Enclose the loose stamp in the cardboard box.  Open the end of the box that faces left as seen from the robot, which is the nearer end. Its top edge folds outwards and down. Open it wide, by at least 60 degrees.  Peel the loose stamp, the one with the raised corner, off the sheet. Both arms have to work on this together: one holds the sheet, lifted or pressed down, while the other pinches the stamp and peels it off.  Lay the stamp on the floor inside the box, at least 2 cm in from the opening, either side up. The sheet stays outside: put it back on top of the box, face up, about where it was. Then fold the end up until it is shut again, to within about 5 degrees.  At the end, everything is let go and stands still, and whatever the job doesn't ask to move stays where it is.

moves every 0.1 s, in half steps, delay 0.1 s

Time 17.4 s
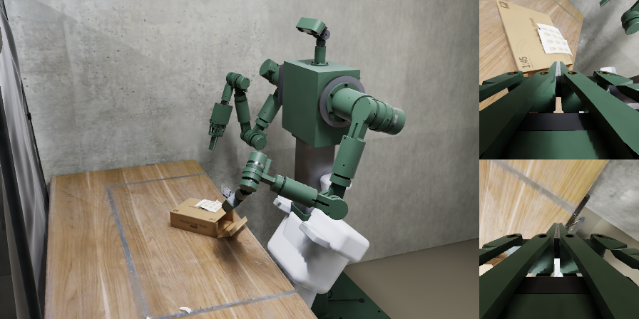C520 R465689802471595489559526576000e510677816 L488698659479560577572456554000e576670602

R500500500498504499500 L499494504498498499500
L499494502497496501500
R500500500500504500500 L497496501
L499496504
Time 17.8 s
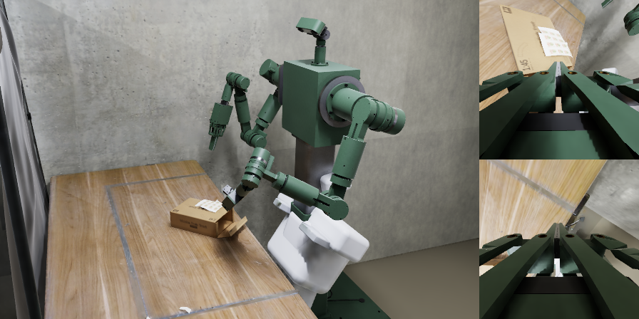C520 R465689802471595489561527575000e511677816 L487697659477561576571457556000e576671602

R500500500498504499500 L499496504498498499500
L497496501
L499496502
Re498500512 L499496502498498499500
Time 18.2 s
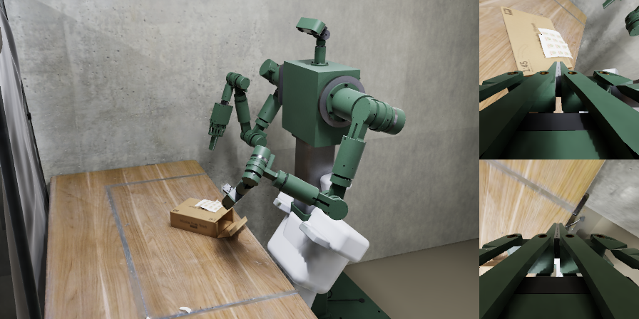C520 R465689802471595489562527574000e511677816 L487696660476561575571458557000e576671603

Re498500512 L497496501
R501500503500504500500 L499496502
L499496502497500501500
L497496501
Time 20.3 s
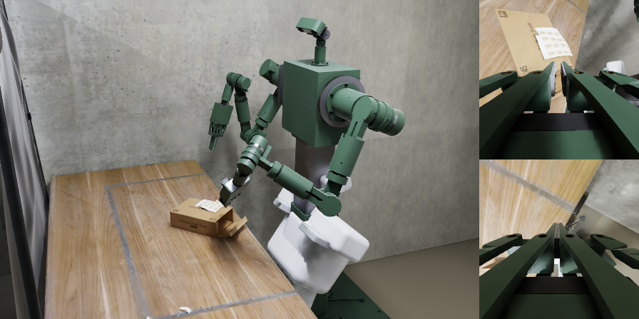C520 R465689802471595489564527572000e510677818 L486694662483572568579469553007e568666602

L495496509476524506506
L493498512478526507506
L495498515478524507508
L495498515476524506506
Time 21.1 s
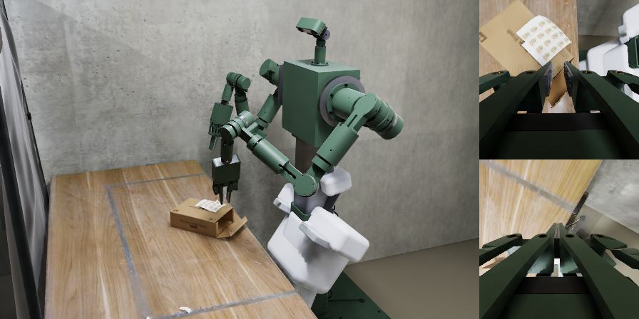C520 R465689802471595489564527572000e510677818 L485695668496591541596493527020e549650607

L494500523478526507506
L494500523476526506500
L494500523476524506505
L493500525478524507500
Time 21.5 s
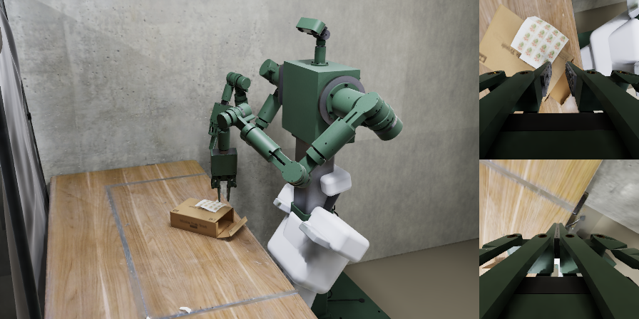C520 R465689802471595489564527572000e510677818 L483695673498597525600501508025e542643613

L496500516488514504500
L496500516488514504500
L494502521479520505500e486488557
L496500518486514503500e494500551
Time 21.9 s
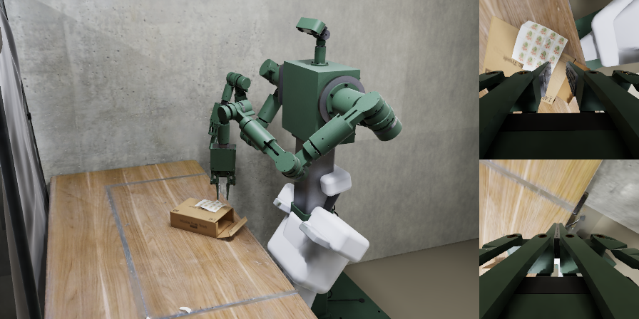C520 R465689802471595489564527572000e510677818 L482695677496599512600505494026e538638621

L499502521488516504505
L496504522481520506505
L496502518486514503500
L498502518488516504500e503502550
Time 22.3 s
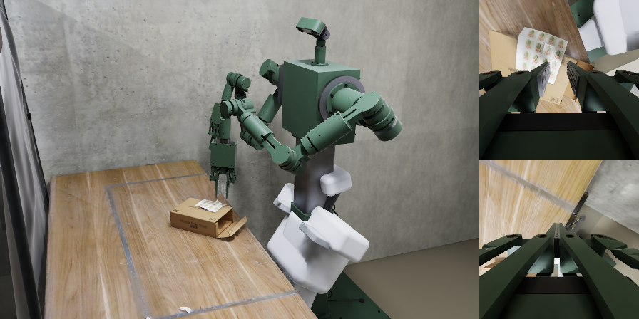C520 R465689802471595489564527572000e510677818 L482696681494600502598506482029e536636632

L496504522483520505500e505504562
L500504523487514502500
L498502518488512504500
L496504518488514504500
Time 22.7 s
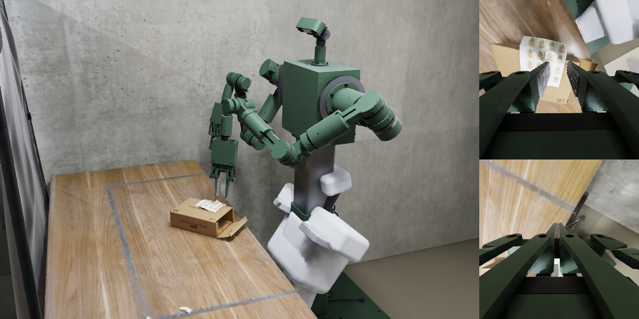C520 R465689802471595489564527572000e510677818 L481697685490599491595507470029e537636641

L496504516487514502500e509502546
L498502512489512502500e512510545
L503508514495508502500
L499510508497506501500
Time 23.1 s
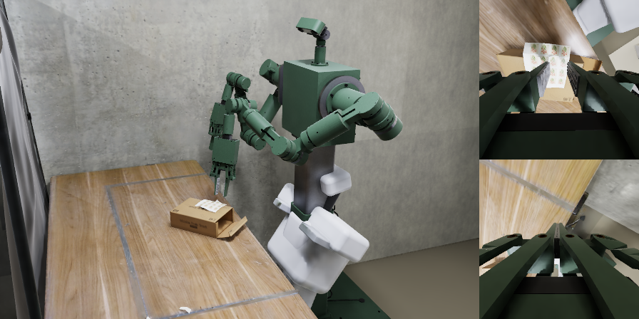C520 R465689802471595489564527572000e510677818 L480698688487598485592506461029e538635648

L498510506496504501500
L500510506e511512523
L500508506497504501500e515516524
L502510507
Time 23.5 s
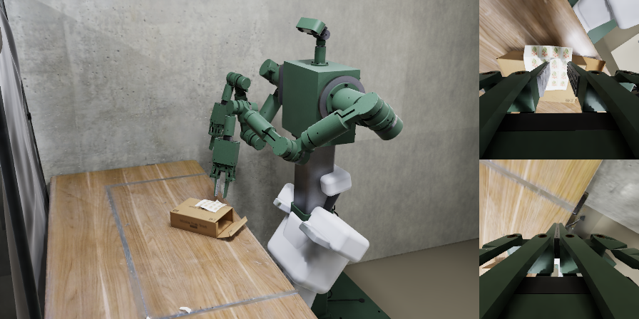C520 R465689802471595489564527572000e510677818 L480700689486597482591506459029e539637651

L501508504498502499500
L501506503498504499500
L499504502
L499506502497502501500e509508516
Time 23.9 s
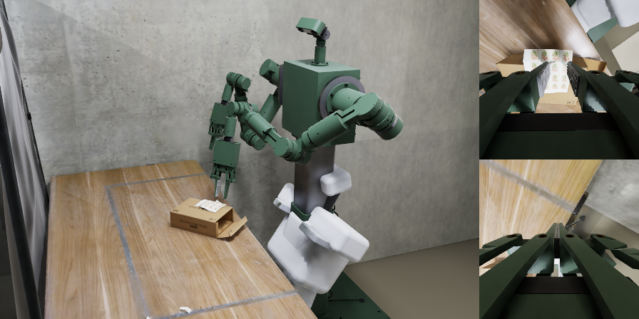C520 R465689802471595489564527572000e510677818 L480701690486597482590505457029e540637653

Re500500500 L499504502e505504510
L502504505
L499502502498502499500
L499504502
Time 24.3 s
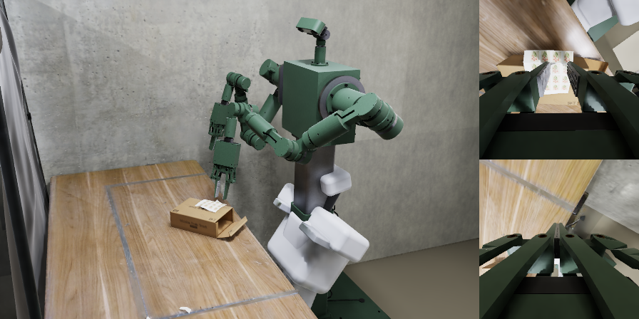C520 R465689802471595489564527572000e510677818 L480702691485597480590505456029e541638654

Re500500500 Le498498499
L500502500
L499504502497502501500
Re500500500 Le500500500
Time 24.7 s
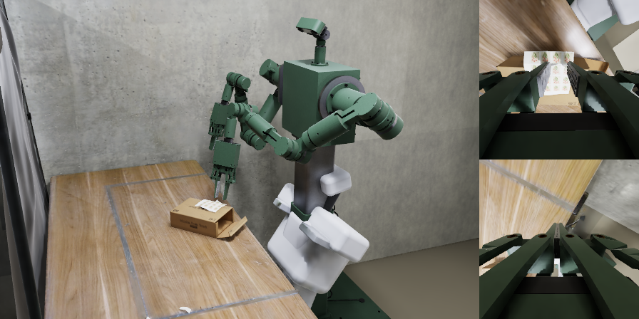C520 R465689802471595489564527572000e510677818 L480702691485597479589504455029e540637654

L501502503
Re500500500 Le499500497
L500502500
L500504500498502499500
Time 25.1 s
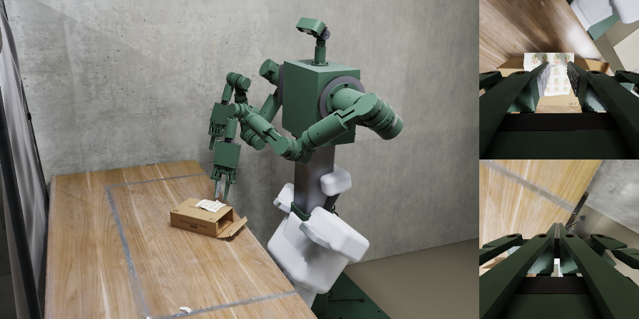C520 R465689802471595489564527572000e510677818 L480703691485597479589504455029e540637654

Re500500500 Le500498500
L499502502
L499504502
L499504502499502502500
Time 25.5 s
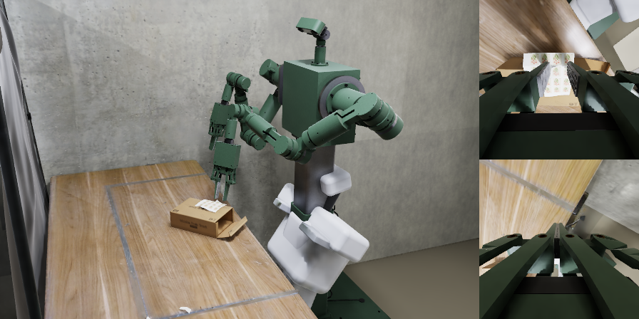C520 R465689802471595489564527572000e510677818 L480703691485597479589504454029e540637655

hold
hold
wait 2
R498502495e498500499
R490504480499494497500e498498495
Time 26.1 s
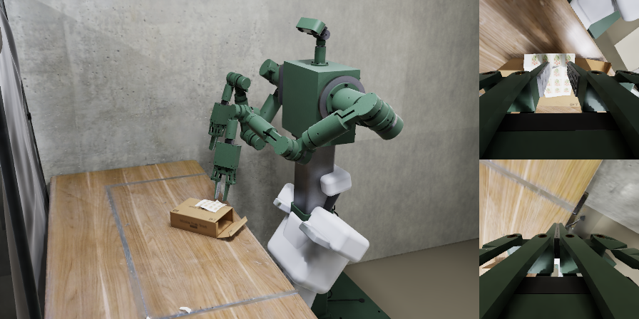C520 R465689802471595489564528572000e510677817 L480704692484596479588504453029e540637655

R483510460498488495500e493496491
R474516442494486494500e492496487
R472520424491482490500e490494481
R472524407488480487500e485492477
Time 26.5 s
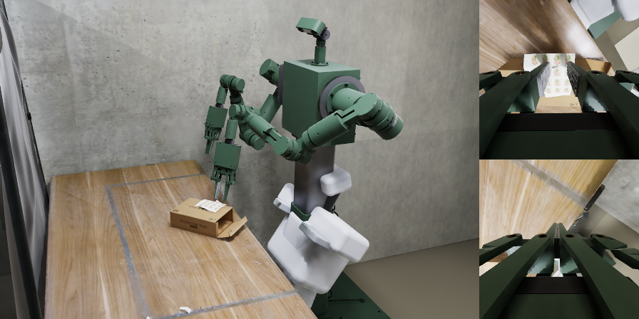C520 R459692789478596482557528577000e508676815 L480704692484596479588504453029e540637654

R475528393485478484500e485490477
R482532381481478482500e484488475
R489532371477478481500e485488471
R498528363474480478500e483486470
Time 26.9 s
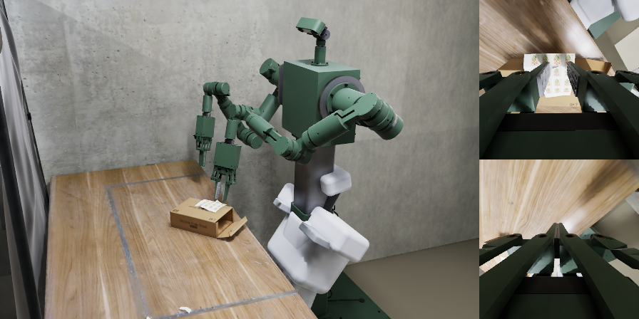C520 R455699762496593465547533582000e505673809 L480704692484596479588504453029e540637654

R506524360473482475500e481484470
R514518361469486474500e481482470
R520510363468490471500e485484471
R522504368470492472500e483482470
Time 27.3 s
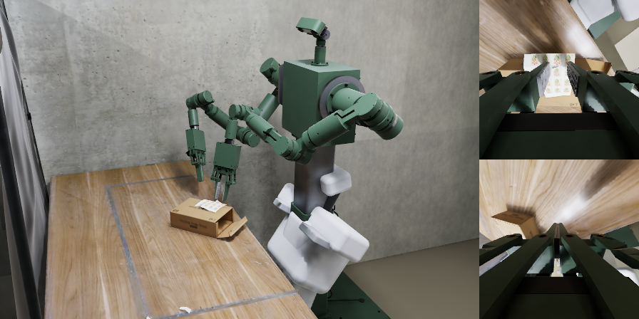C520 R458703730519581444546543577000e501670803 L480704692484596479588504453029e540637654

R523496377472496473500e484482473
R523492389472500471500e486482474
R519490401475502474500e489484477
R514488414478504477500e490486480
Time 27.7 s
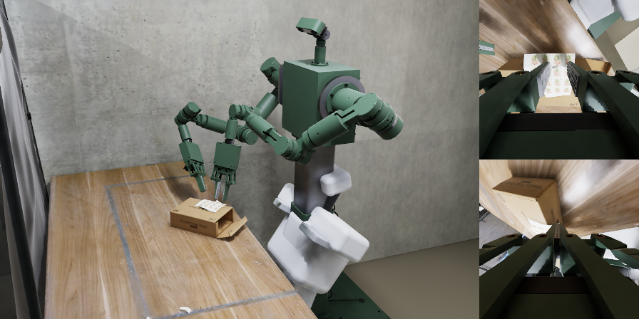C520 R462702704534561428556548568000e499666797 L480704692484596479588504453029e540637654

R511488429482506479500e492488482
R509490446487506483500e495490485
R505492462491504488500e495492490
R501496479496502494500e496494494
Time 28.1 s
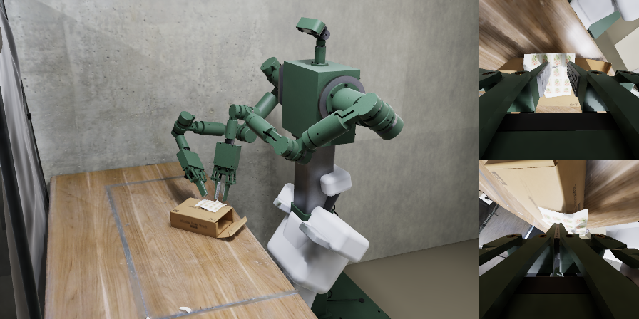C520 R464700692538548421565547560000e497664794 L480704692484596479588504453029e540637654

R500498494e497496497
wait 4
R500502500
R500504500
R500504500
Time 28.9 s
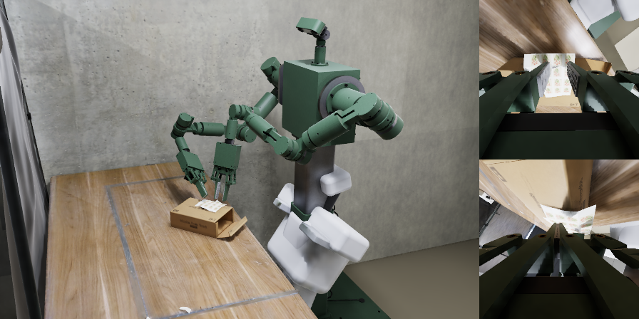C520 R464700691538547421565547559000e497664794 L480704692484596479588504453029e540637654

R500504500
R500506500
R500506500
R500504500
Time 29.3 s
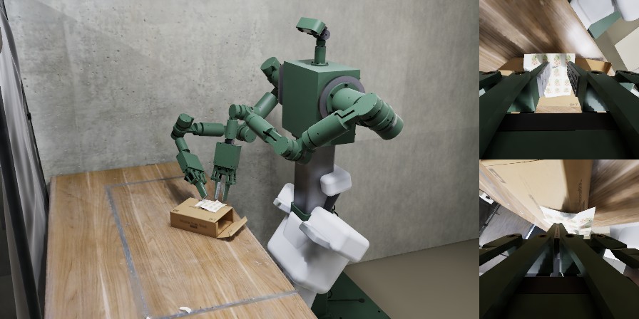C520 R464701691538547421565547559000e497664794 L480704692484596479588504453029e540637654

R500504500
R500504500
R499506502
R499506502
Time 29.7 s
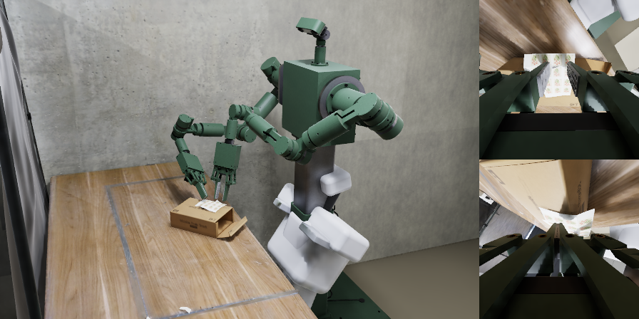C520 R464701691538547421565547559000e497664794 L480704692484596479588504453029e540637654

R500504500
R500504500
R502506501
R502506501
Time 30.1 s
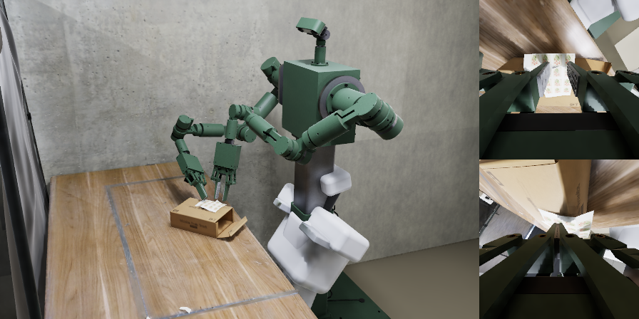C520 R464702691538547421565547559000e497664794 L480704692484596479588504453029e540637654

R500504500
R500506500
R499506502
R499504502
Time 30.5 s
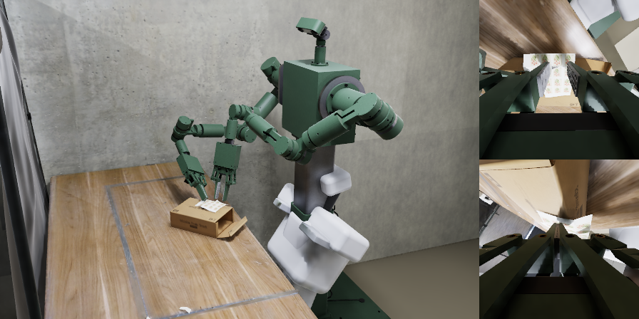C520 R464703691538547421565547559000e497664794 L480704692484596479588504453029e540637654

R500500500
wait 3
R500502500
R500504500
hold
hold
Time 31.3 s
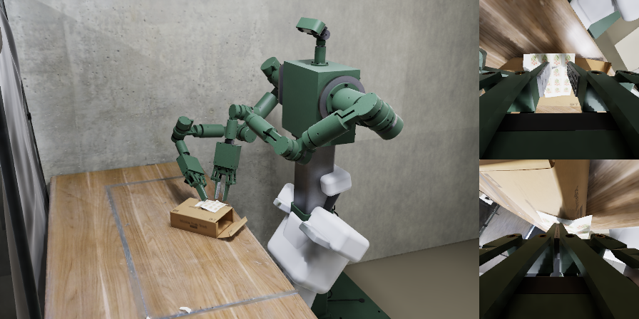C520 R464703691538547420565547559000e497664794 L480704692484596479588504453029e540637654

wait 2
L499502502
L501502503
L501502503503500499500
L499504504
L499504504
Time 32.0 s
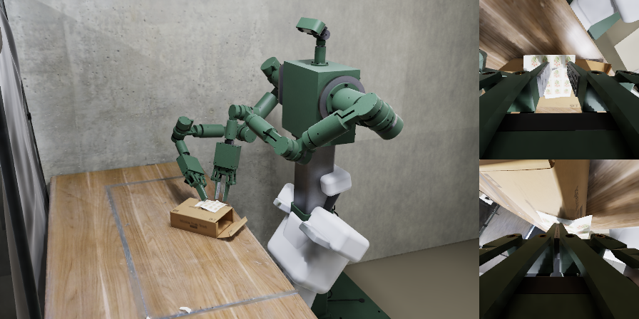C520 R464703691538547420565547559000e497664794 L480704692484597480588505454029e540637654

L501502504501502498500
L499504502
L498504499
L501504498
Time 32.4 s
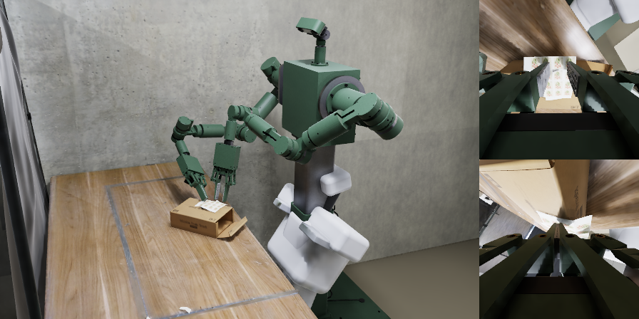C520 R464703691538547420565547559000e497664794 L480705693485597480588504453029e540637655

L500504500
L498504499
L498504499
L500504500
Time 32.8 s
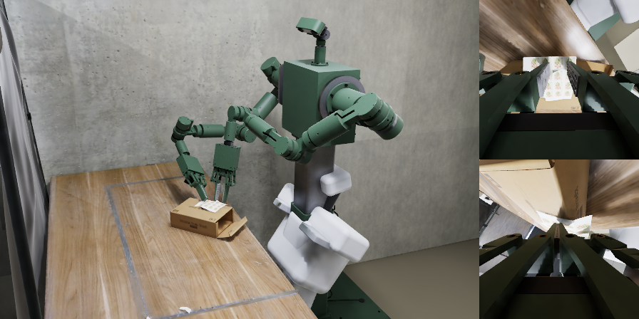C520 R464703691538547420565547559000e497664794 L479706693485597480588504453029e540637654

L500504500
L498504499
L499504497
L501504498
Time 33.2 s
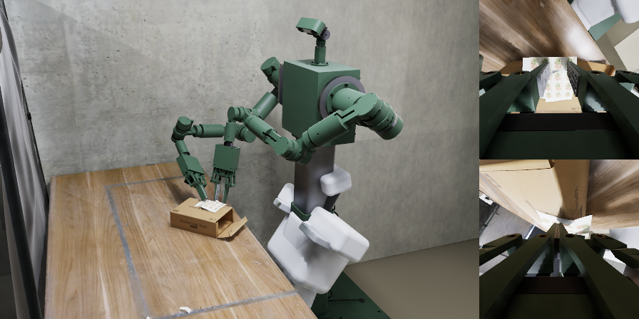C520 R464703691538547420565547559000e497664794 L479707692485597480588504453029e541637654

L500504500
L498504499
L498504499
L500504500
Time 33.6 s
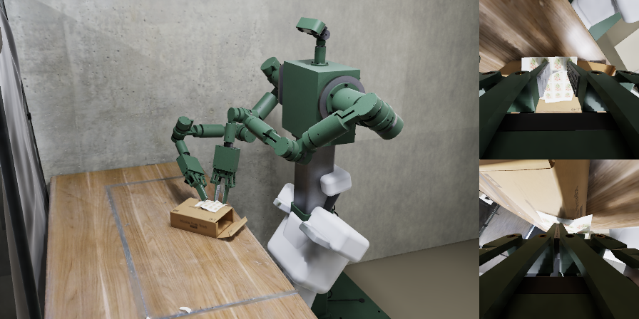C520 R464703691538547420565547559000e497664794 L479707692485597480588504453029e541638654

L500500500
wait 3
L500502500500500500495
L500500500500500500495
L500500500500500500495
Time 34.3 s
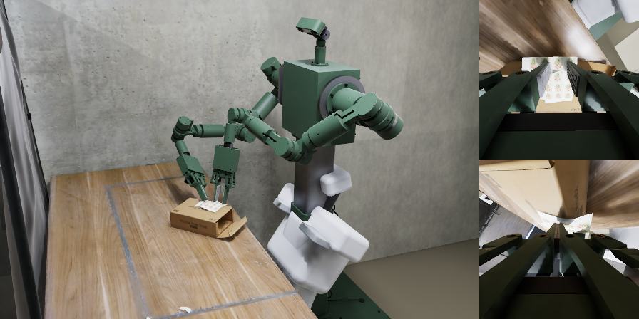C520 R464703691538547420565547559000e497664794 L479707692485597480588504453025e541638654

L500500500500500500495
L500500500500500500495
L500500500500500500495
L500500500500500500495
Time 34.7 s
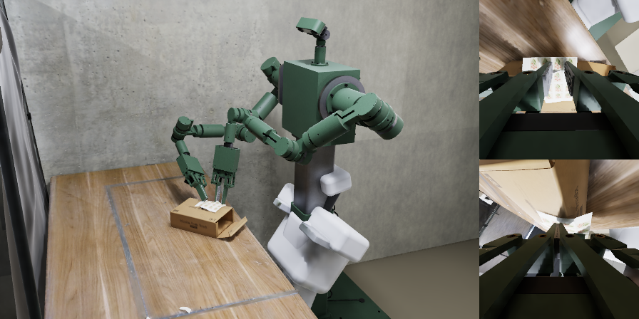C520 R464703691538547420565547559000e497664794 L479707692485597480588504453020e541638654

L500500500500500500495
L500500500500500500495
L500500500500500500509
hold
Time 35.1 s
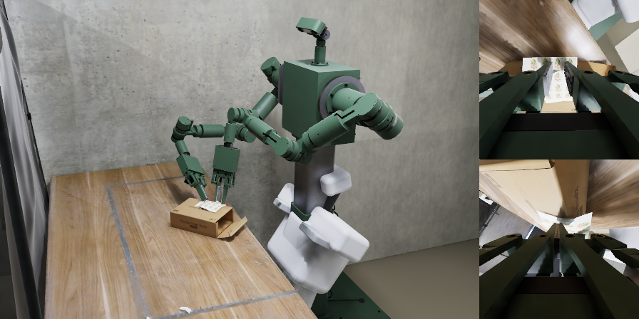C520 R464703691538547420565547559000e497664794 L479707692485597480588504453020e541638654

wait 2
L500496500
L500492500
L500488500
Re500500500 L500492500e498496499
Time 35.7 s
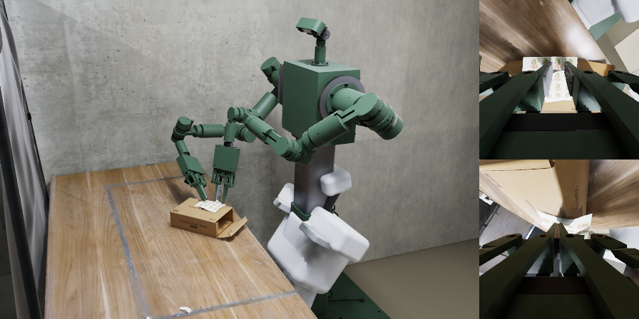C520 R464703691538547420565547559000e497664794 L479706692485597480588504453020e540638654

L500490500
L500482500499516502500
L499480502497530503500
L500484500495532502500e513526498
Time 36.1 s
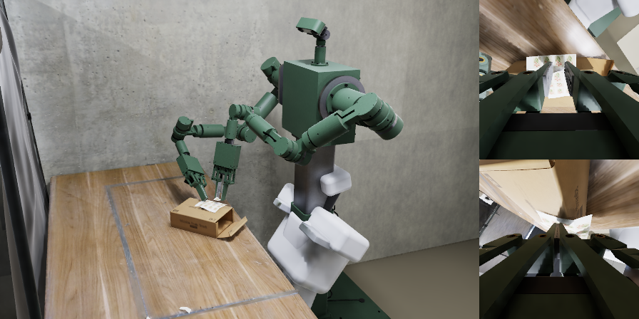C520 R464703691538547420565547559000e497664794 L479703692482596481582504442020e540639652

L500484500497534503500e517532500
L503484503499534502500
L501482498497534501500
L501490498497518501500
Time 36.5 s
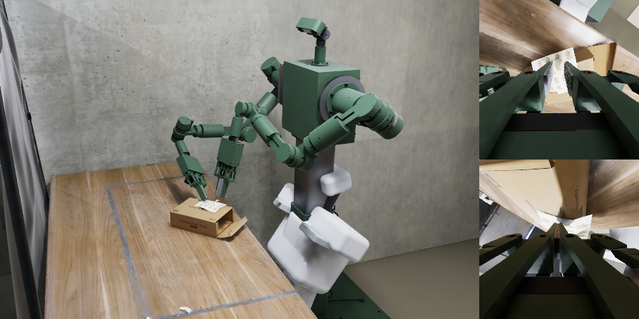C520 R464703691538547420565547559000e497664794 L479699692475596485563504422019e542643651

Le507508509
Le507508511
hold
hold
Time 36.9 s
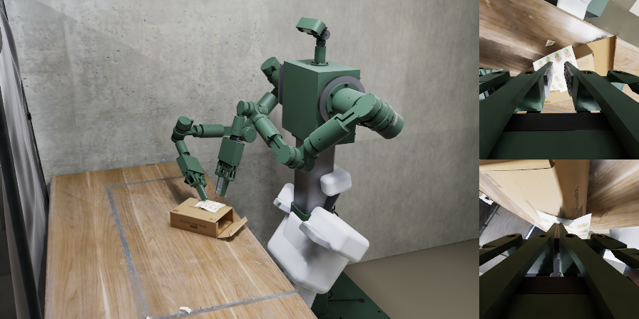C520 R464703691538547420565547559000e497664794 L480698692475595484562504422019e542644650

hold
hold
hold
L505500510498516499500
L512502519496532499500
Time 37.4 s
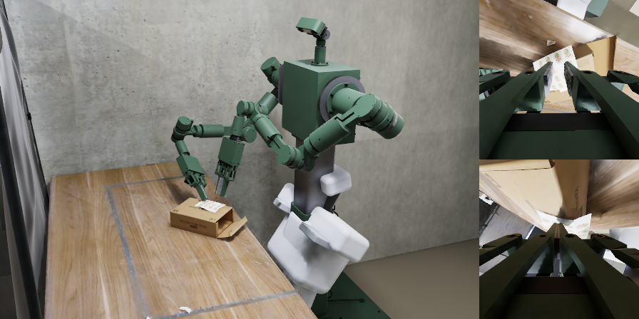C520 R464703691538547420565547559000e497664794 L480698693474595485557503418019e543644650

L513504517496534499500
L513506517497532497500
L513508517497532497500
L511508517496534499500e521524514
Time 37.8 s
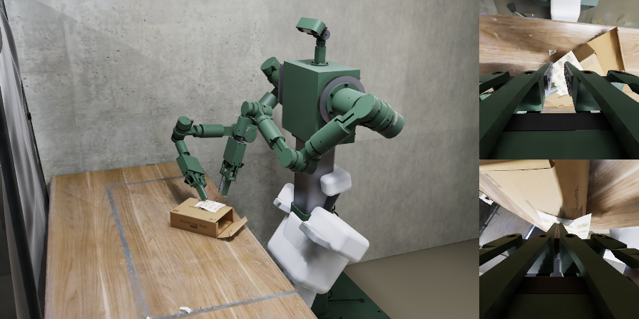C520 R464703691538547420565547559000e497664794 L483699697472596490534499406019e545648651

L509508516494532498500e519522513
L510510514494532498500
L507510511494534498500
L504510508495534496500
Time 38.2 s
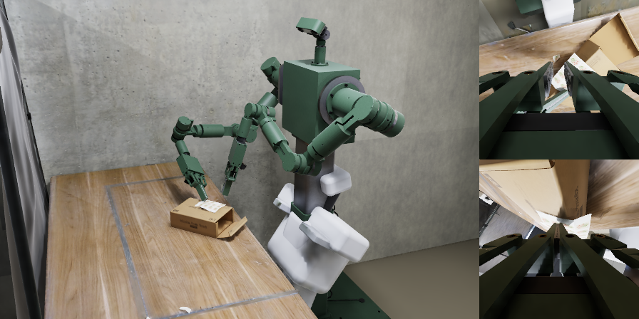C520 R464703691538547420565547559000e497664794 L485701700471596493508495400019e548651652

L502508507497532497500
L501508504496532499500e507510498
L502510505494534498500e508510501
L504514508494532498500
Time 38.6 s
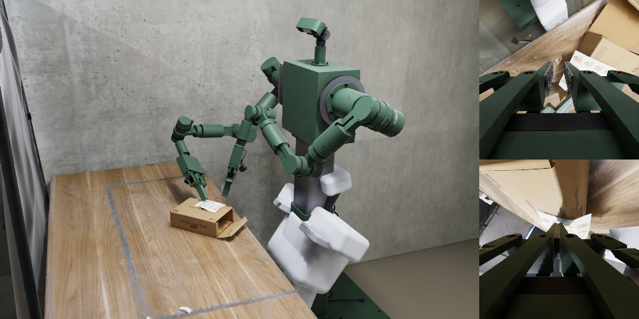C520 R464703691538547420565547559000e497664794 L485703701472596497481491402019e549653651

L501518504492528497500
L499520502490526498500
L501516503492520499500e514512516
L502516501496508499500
